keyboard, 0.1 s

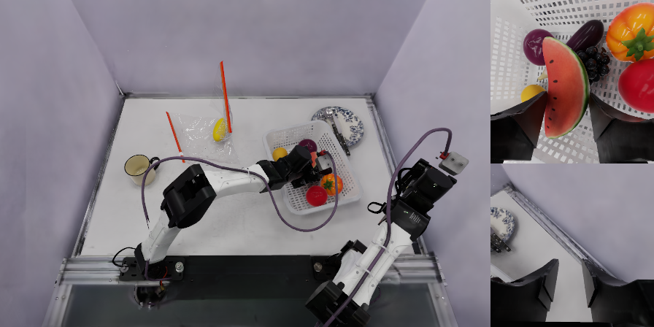R 492 698 361, 66 35 67, 71 0 -70, 34. L 187 848 494, 61 58 55, 39 38 -84, 63. Camera 944, -1 86 52, 100 1 0

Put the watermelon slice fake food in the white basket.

L> d1 f3 w1 x41
